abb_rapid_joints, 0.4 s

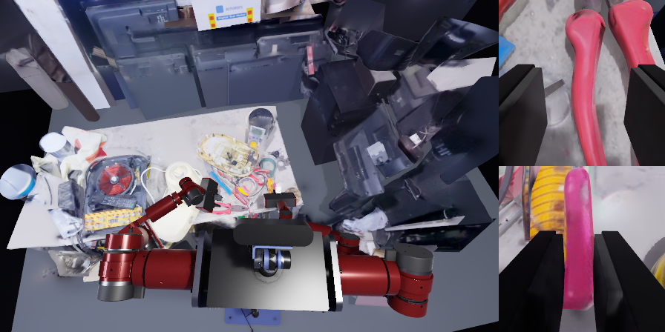R joints 125 -103 2 49 -8 -58 -92, 447 -90 56, 66 6 -75, 9 -100 -1, 12. L joints -103 -77 143 -94 -32 71 48, 382 210 78, 4 -41 -91, -99 12 -10, 34. Camera -85 47 1392, 46 1 -89, 3 -100 1
T_ROB_R: MoveAbsJ [125.3,-102.9,2.1,48.5,-7.9,-57.9,-91.9], vmax, fine, tool0;
T_ROB_R: g_MoveTo 12.2;
T_ROB_L: MoveAbsJ [-103.4,-77.0,143.4,-94.3,-31.6,71.2,47.7], vmax, fine, tool0;
T_ROB_L: g_MoveTo 34.0;

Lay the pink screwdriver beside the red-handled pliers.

T_ROB_R: g_MoveTo 0.0;
T_ROB_L: MoveAbsJ [-122.0,-89.1,155.8,-92.1,-28.3,78.8,60.5], vmax, fine, tool0;
T_ROB_L: g_MoveTo 33.7;
